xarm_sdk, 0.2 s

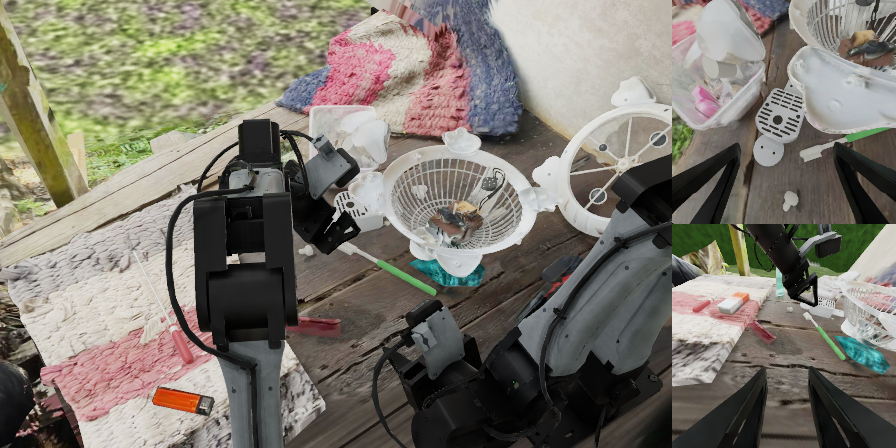R 168 -49 74, 93 7 -35, 11 -99 10, 44. L 431 -98 57, 13 -72 -69, -99 -12 -6, 97. Camera -227 280 896, 57 -33 -75, -51 -86 -1
right.set_servo_cartesian([168.2, -49.4, 74.2, 164.3, -68.5, 21.2])
right.set_gripper_position(378)
left.set_servo_cartesian([430.6, -98.3, 57.5, -175.4, -46.5, -86.3])
left.set_gripper_position(844)

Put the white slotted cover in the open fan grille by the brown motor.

right.set_servo_cartesian([168.3, -49.6, 74.3, 164.2, -68.4, 21.3])
right.set_gripper_position(384)
left.set_servo_cartesian([436.6, -111.1, 45.8, -175.4, -45.9, -85.9])
left.set_gripper_position(846)
